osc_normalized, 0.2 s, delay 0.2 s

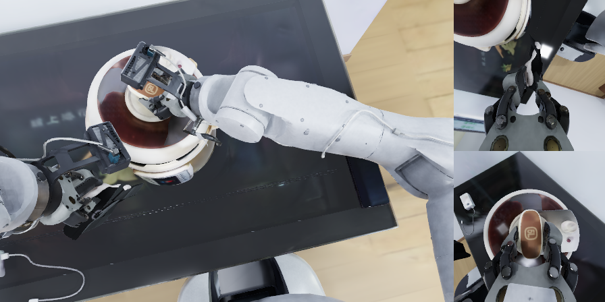R 531 128 327, 49 69 -53, 80 -60 -3, 49. L 335 245 389, 7 -14 -99, -94 -35 -1, 11. Camera 237 35 919, 23 -5 -97, -22 -98 0

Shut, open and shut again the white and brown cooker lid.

[0.004, 0.026, -0.044, -0.068, 0.010, 0.005, 0.46, -0.009, -0.010, -0.012, -0.003, 0.002, -0.003, 1.00]
